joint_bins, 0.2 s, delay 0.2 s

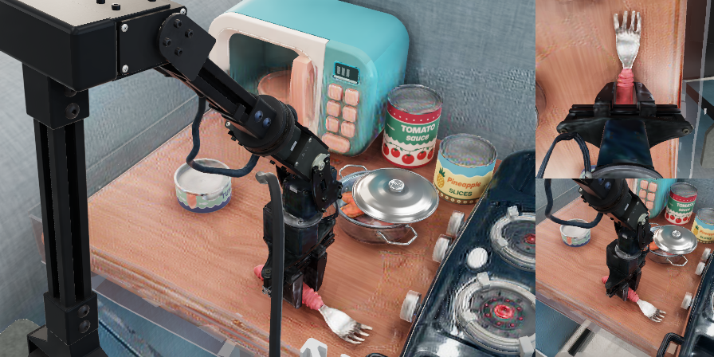R joints -4 7 41 0 40 -90, 251 -19 17, 0 -1 -100, -100 8 0, 22. Camera -168 -289 552, 63 46 -63, 59 -80 0

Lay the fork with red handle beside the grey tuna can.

133 117 127 128 138 133 0
